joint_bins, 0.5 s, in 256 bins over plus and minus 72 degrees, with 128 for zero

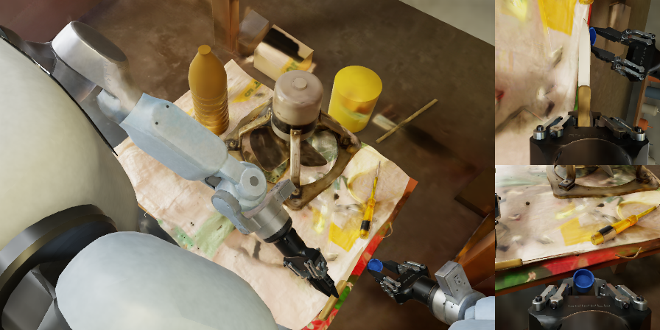R joints -28 48 -32 35 26 29 -56, 438 -311 -9, 17 68 -71, 97 -24 0, 30. L joints 16 -84 74 -59 -140 16 0, 318 -270 26, -2 -82 -57, 15 -56 81, 18. Camera 10 -300 959, 40 33 -86, 63 -77 0

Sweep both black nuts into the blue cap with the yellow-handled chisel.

128 128 128 129 128 128 129 56 130 122 125 134 130 129 126 0
